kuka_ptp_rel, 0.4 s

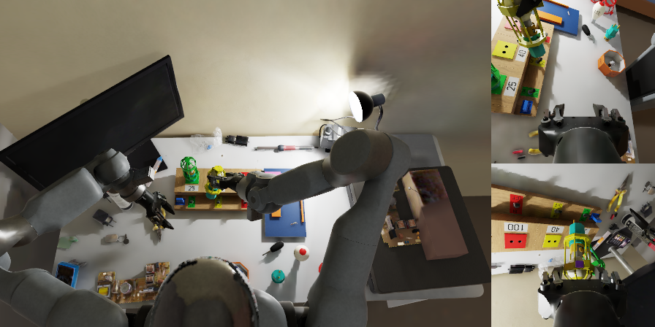R joints 55 77 -122 117 -20 -26 -4, 484 21 199, 52 51 -68, -33 86 39, 61. L joints -6 -25 63 -100 -36 34 67, 350 171 141, -24 -47 -85, -95 -5 29, 58. Camera -20 -39 1305, 44 -3 -90, -2 -100 2

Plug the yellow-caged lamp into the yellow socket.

R: PTP_REL {A1 0.03, A2 -0.41, A3 -1.51, A4 -2.90, A5 -17.12, A6 0.57, A7 -1.97}
R: GRIP(20.3)
L: PTP_REL {A1 -0.52, A2 0.02, A3 0.67, A4 0.05, A5 -0.30, A6 -0.15, A7 -0.20}
L: GRIP(58.5)
